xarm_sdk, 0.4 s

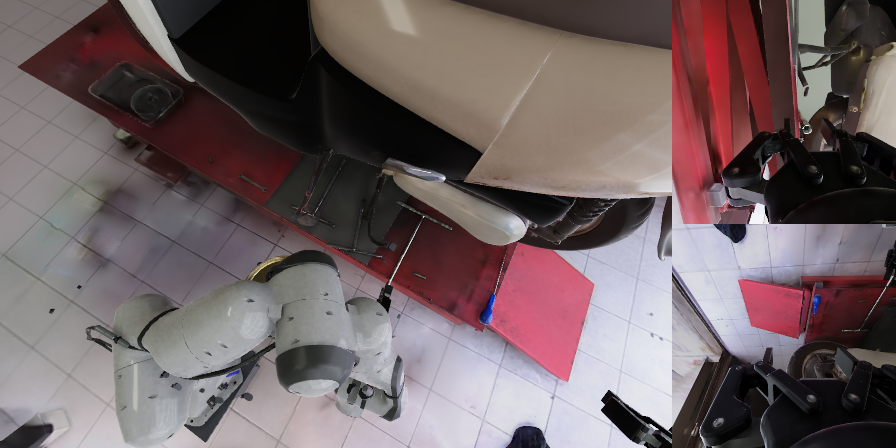R 352 -394 729, 48 0 -88, 2 100 1, 89. L 425 15 335, 98 17 -1, 3 -9 100, 49. Camera 179 47 1296, 34 20 -92, 52 -86 0
right.set_servo_cartesian([352.4, -394.3, 729.3, 179.6, 28.7, 178.6])
right.set_gripper_position(850)
left.set_servo_cartesian([424.7, 15.3, 334.7, 90.5, -5.4, 100.0])
left.set_gripper_position(471)

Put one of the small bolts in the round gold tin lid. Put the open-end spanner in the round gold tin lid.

left.set_servo_cartesian([370.5, 8.7, 335.6, 91.1, -6.0, 100.0])
left.set_gripper_position(474)
